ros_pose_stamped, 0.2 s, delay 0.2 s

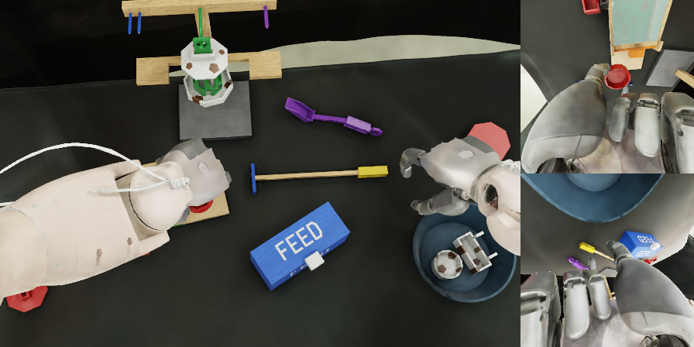R 435 -273 96, 1 23 -97, -100 -5 -2, 40, tips -48 -73 200, -46 -123 200, -22 -78 97, -3 -80 91, 16 -86 80. L 459 80 127, 16 22 -96, 71 -71 -5, 45, tips -48 71 198, -47 128 198, -25 79 98, -3 80 93, 15 86 83. Camera 169 10 1055, 32 -4 -95, -12 -99 0
right_pose: {position: {x: 0.4354, y: -0.2734, z: 0.0960}, orientation: {x: -0.721, y: 0.683, z: 0.078, w: 0.086}}
right_gripper: {position: 0.0396}
right_thumb: {thumb_x: -0.0484, thumb_y: -0.0734, thumb_z: 0.2005}
right_index: {index_x: -0.0460, index_y: -0.1229, index_z: 0.2001}
right_middle: {middle_x: -0.0218, middle_y: -0.0784, middle_z: 0.0975}
right_ring: {ring_x: -0.0026, ring_y: -0.0799, ring_z: 0.0909}
right_little: {little_x: 0.0157, little_y: -0.0856, little_z: 0.0803}
left_pose: {position: {x: 0.4590, y: 0.0796, z: 0.1270}, orientation: {x: -0.917, y: -0.376, z: -0.116, w: 0.073}}
left_gripper: {position: 0.0454}
left_thumb: {thumb_x: -0.0479, thumb_y: 0.0705, thumb_z: 0.1975}
left_index: {index_x: -0.0470, index_y: 0.1281, index_z: 0.1984}
left_middle: {middle_x: -0.0247, middle_y: 0.0786, middle_z: 0.0976}
left_ring: {ring_x: -0.0029, ring_y: 0.0802, ring_z: 0.0935}
left_little: {little_x: 0.0150, little_y: 0.0855, little_z: 0.0829}

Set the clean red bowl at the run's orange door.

right_pose: {position: {x: 0.4954, y: -0.2374, z: 0.0528}, orientation: {x: -0.688, y: 0.717, z: 0.070, w: 0.082}}
right_gripper: {position: 0.0383}
left_pose: {position: {x: 0.5040, y: 0.0656, z: 0.0523}, orientation: {x: -0.885, y: -0.447, z: -0.115, w: 0.061}}
left_gripper: {position: 0.0282}
